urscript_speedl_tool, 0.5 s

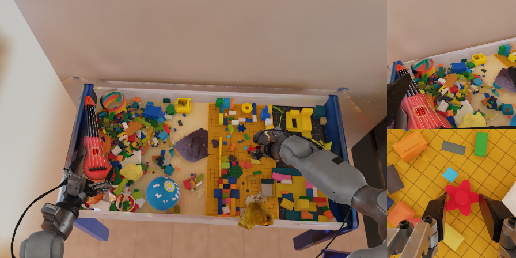R 262 1265 520, -25 90 35, 82 0 58, 38. L -271 983 369, 30 30 91, 95 0 -31, 100. Camera 1283, 2 90 44, 100 -2 0

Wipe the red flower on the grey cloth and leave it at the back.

speedl(in_tool([0.098, -0.070, -0.042, -0.01, -0.01, 0.02]), a=5) # right
rq_move(255) # right
speedl(in_tool([0.000, 0.000, 0.000, 0.00, 0.00, 0.00]), a=5) # left
rq_move(0) # left
